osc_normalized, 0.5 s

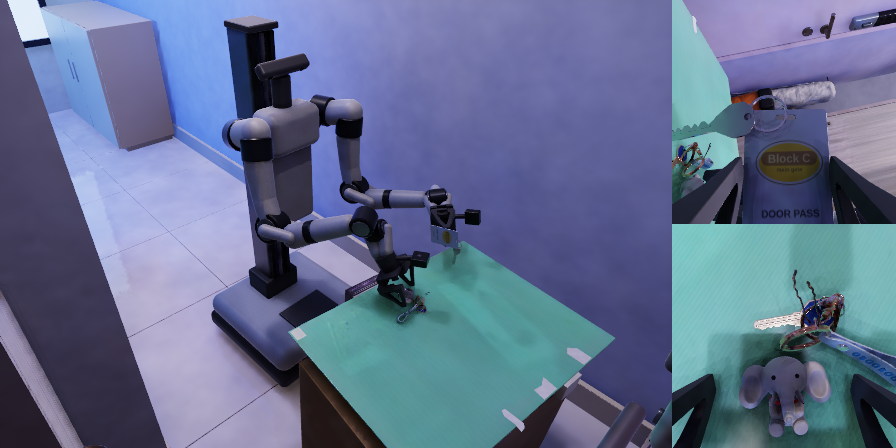R 598 -60 27, 49 22 -84, 40 -92 0, 85. L 603 93 143, 66 -74 13, -21 -1 98, 53. Base. Camera 1148 -868 907, -59 58 -56, 70 71 0

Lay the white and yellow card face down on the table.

[-0.105, -0.019, 0.236, 0.245, 0.022, -0.031, -0.92, 0.000, 0.000, 0.000, 0.000, 0.000, 0.000, -0.03, 0.000, 0.000, 0.000]
